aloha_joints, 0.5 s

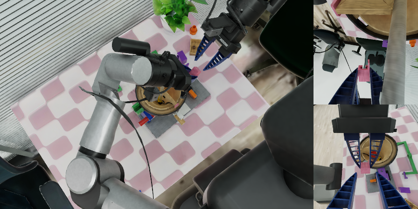R joints -67 -78 64 -97 44 -62 28, 351 -112 278, -11 74 -66, 97 -7 -23, 40. L joints -67 40 -50 -87 106 71 -52, 346 -71 256, -23 -67 -71, 97 -7 -25, 23. Camera 153 208 1120, 20 -15 -97, -59 -81 0
[-1.172, 0.692, -0.865, -1.517, 1.846, 1.239, -0.905, 0.22, -1.165, -1.353, 1.116, -1.686, 0.761, -1.074, 0.486, 0.39]

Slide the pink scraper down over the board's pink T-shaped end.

[-1.173, 0.692, -0.865, -1.518, 1.846, 1.239, -0.904, 0.00, -1.158, -1.310, 1.142, -1.705, 0.797, -1.022, 0.510, 0.40]
